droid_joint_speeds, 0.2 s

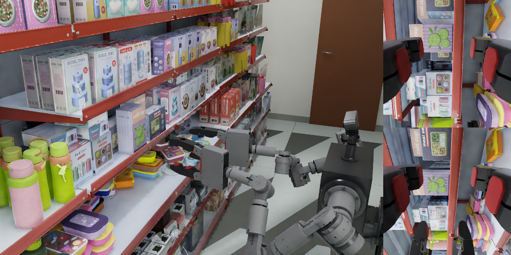R joints 160 -112 23 76 -24 -82 -24, 806 -27 32, 99 11 -1, -1 1 -100, 106. L joints -129 -90 144 -119 29 74 46, 815 157 44, 97 -25 0, 1 4 -100, 106. Torso joints 355. Base. Camera 56 1622 774, 39 -85 -34, -91 -42 0

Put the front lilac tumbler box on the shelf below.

[0.04, -0.01, 0.01, 0.00, 0.03, -0.02, -0.04, 0.00, -0.04, 0.00, 0.00, 0.01, -0.05, 0.04, 0.02, 0.00, 0.000, 0.000, 0.000, 0.00]
